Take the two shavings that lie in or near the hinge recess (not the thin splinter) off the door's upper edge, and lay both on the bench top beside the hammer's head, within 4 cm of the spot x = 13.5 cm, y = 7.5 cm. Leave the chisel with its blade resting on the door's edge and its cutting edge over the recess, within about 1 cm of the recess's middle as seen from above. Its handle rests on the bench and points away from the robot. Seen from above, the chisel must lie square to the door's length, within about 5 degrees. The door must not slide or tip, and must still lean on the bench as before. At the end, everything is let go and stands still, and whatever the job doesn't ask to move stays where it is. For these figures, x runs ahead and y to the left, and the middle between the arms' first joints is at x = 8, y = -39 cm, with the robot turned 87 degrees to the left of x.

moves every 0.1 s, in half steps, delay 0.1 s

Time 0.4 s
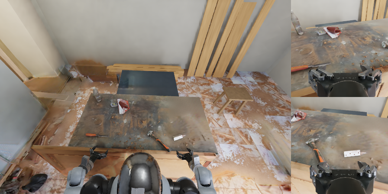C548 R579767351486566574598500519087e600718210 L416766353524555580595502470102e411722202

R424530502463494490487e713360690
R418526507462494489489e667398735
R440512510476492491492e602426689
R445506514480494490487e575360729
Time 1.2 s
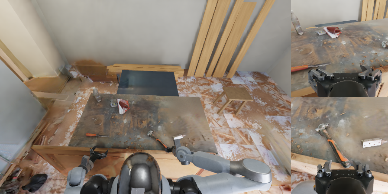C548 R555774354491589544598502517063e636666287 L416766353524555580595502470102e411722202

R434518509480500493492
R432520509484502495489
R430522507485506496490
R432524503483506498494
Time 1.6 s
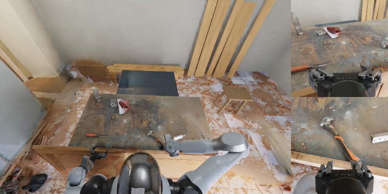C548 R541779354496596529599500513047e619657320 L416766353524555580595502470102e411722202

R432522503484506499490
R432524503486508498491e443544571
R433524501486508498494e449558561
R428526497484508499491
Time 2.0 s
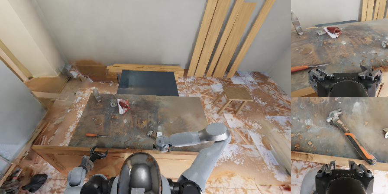C548 R529783354499598519600499508038e607661334 L416766353524555580595502470102e411722202

R427524500484508499492
R431524502486508501494e456570541
R437524503487510500491e473600528
R438526494487508502492
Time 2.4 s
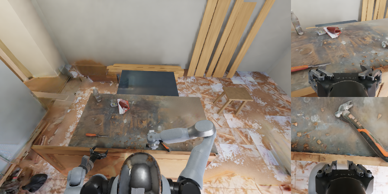C548 R515788354501600507600499500027e596674344 L416766353524555580595502470102e411722202

R442522496490506503495
R458516497493506500500
R470510497496504501500
R477510500
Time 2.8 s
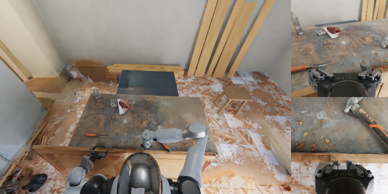C548 R506792353501600502600500497023e592687346 L416766353524555580595502470102e411722202

R480512500
R482510499
R484508499498500501500
R487508500
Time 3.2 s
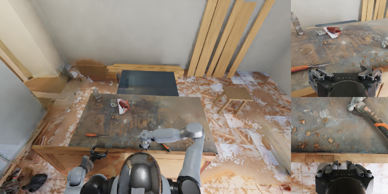C548 R503793353500600501600500497023e589689348 L416766353524555580595502470102e411722202

R487506500
R487506500
R487506500
R490506500
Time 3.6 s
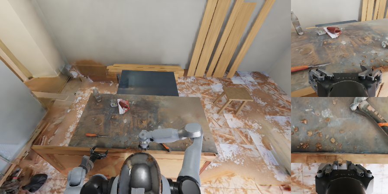C548 R500795353500600501600500497023e587690348 L416766353524555580595502470102e411722202

R494502499
hold
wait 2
R497502500499510498500
R496504498499520498500
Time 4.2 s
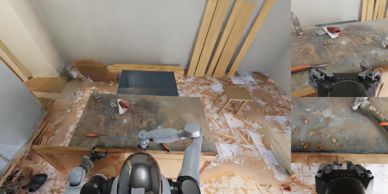C548 R500795353501600501600500495023e586691348 L416766353524555580595502470102e411722202

R495508496498524501500
R498508497498524501500
R503510498500516500500
R502512499500508500500
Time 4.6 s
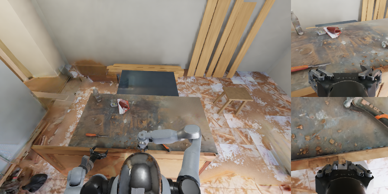C548 R499796353501600500598500480023e587696348 L416766353524555580595502470102e411722202

R502512499
R502512499
R500512500
R500512500e494492505
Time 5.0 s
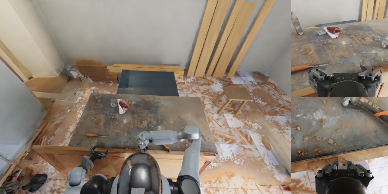C548 R499799352500600500597500477023e586697347 L416766353524555580595502470102e411722202

R500514500e494490505
R500500500
hold
hold
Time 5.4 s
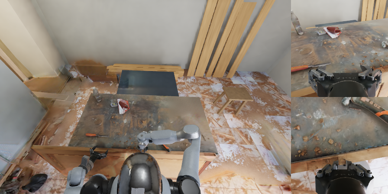C548 R499799352500600500597500477023e586696348 L416766353524555580595502470102e411722202

hold
R500502500500500500494
R500502500500500500494
R500500500500500500488
R500500500500500500489
R500500500500500500491
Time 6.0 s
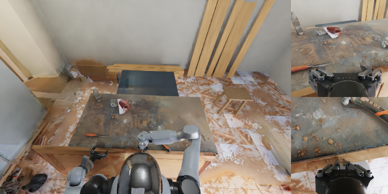C548 R499799352501600500597499477014e586697348 L416766353524555580595502470102e411722202

R500500500500500500492
R500500500500500500495
R500500500500500500495
R500500500500500500504
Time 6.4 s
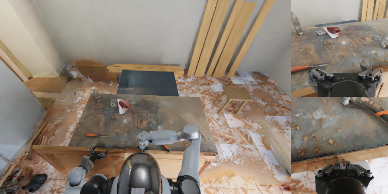C548 R499799352501600500597499477014e586697348 L416766353524555580595502470102e411722202

hold
hold
hold
R502474509
R504448519
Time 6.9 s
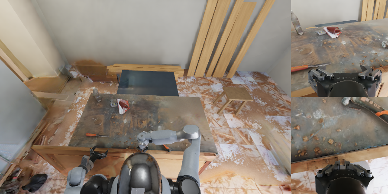C548 R499798353501600500597499478014e586696348 L416766353524555580595502470102e411722202

R506462545507500502500
R513490563508500501500
R520502573507502500500e504466505
R515500554e501468504
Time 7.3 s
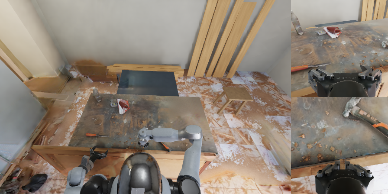C548 R500793361500600503598501478014e588696347 L416766353524555580595502470102e411722202

R518500554506500498500
R515504564507500500500
R519504578508502501500
R514502552
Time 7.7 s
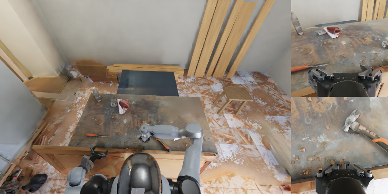C548 R503794375499600509598502478014e588692348 L416766353524555580595502470102e411722202

R516516548504502499500e495492504
R513526550506500498500e491498504
R517528550506500498500
R510524537
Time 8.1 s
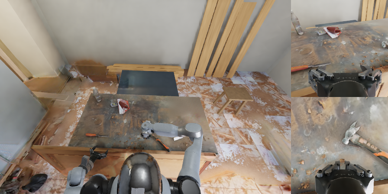C548 R506798385500599512597503478014e587692348 L416766353524555580595502470102e411722202

R509526518
R502526506
R500524497
R500520500
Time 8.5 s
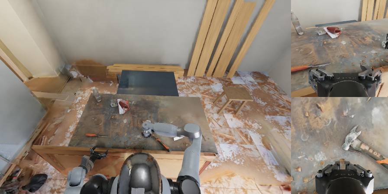C548 R507803387500599513597503478014e586694348 L416766353524555580595502470102e411722202

R501516502
R502514499
R502512499
R500512500
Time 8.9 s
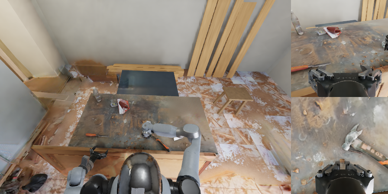C548 R507806387500599512597503478013e586696348 L416766353524555580595502470102e411722202

R500512500
R500508500
R502504499
hold
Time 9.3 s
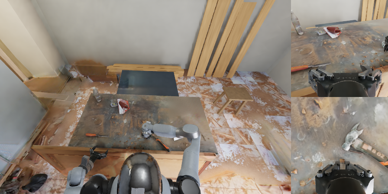C548 R507807387500599512597503478013e585697348 L416766353524555580595502470102e411722202

hold
hold
R500500500502500499514
R500500500502500499511
R499500498500500500507
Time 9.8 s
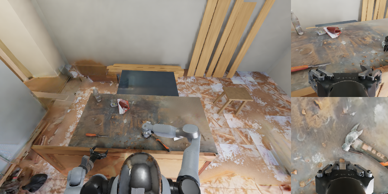C548 R507808388500599513597503478019e585697348 L416766353524555580595502470102e411722202

hold
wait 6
R500470500
R500440500
R479424478498488501495
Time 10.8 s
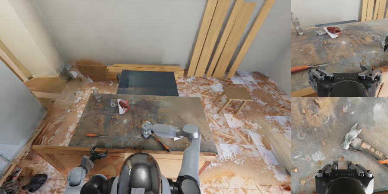C548 R507804387501599512597502477023e585695348 L416766353524555580595502470102e411722202

R460430450494476502495
R450458437493472500492
R452484443493474498494
R454496439492474499500
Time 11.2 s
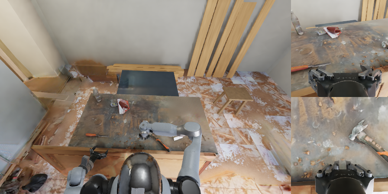C548 R500794377499600508600502492017e585690349 L416766353524555580595502470102e411722202

R472498463494484499500
R475500464496486498500
R469504456496482498500
R466504451494480499500
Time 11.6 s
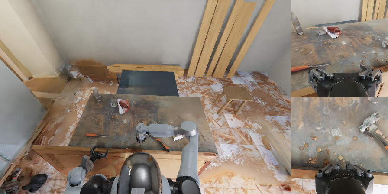C548 R493793369499600504600501505014e580690351 L416766353524555580595502470102e411722202

R476504458494484499500
R486502475496492498500
R493506478
R497510480500498500500
